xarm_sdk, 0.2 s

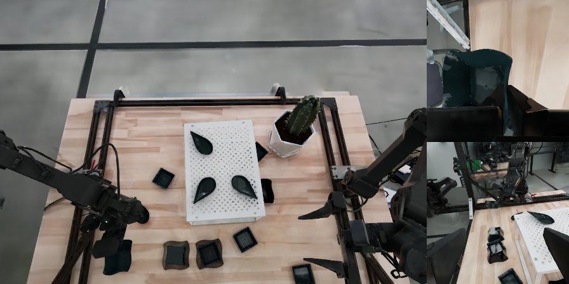R -173 -182 326, 2 97 -25, 99 -4 -9, 79. L -171 297 106, -60 -2 -80, 80 5 -60, 1. Camera -191 22 914, 39 -1 -92, -2 -100 0
right.set_servo_cartesian([-173.1, -181.7, 326.4, -159.3, -74.8, 67.5])
right.set_gripper_position(839)
left.set_servo_cartesian([-170.8, 296.6, 105.8, -143.2, -0.8, 92.8])
left.set_gripper_position(11)

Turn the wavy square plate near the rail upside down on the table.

right.set_servo_cartesian([-172.9, -181.6, 326.4, -159.2, -74.8, 67.4])
right.set_gripper_position(848)
left.set_servo_cartesian([-161.1, 268.2, 136.4, -138.0, 7.2, 96.2])
left.set_gripper_position(0)
